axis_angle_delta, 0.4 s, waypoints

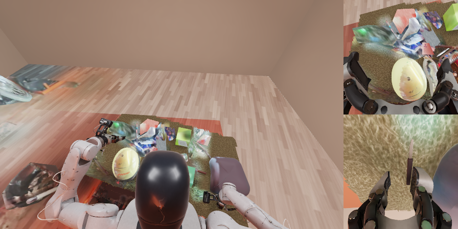R 187 -372 12, 0 0 -100, 98 -19 0, 37. L 455 344 388, 80 -21 -57, -27 -96 -2, 121. Camera -45 -34 1146, 68 3 -73, 6 -100 2

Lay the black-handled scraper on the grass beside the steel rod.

right position: -0.1 -0.2 0.2; rotation: 0.37 0.92 -0.09 0.1; gripper: 0.0
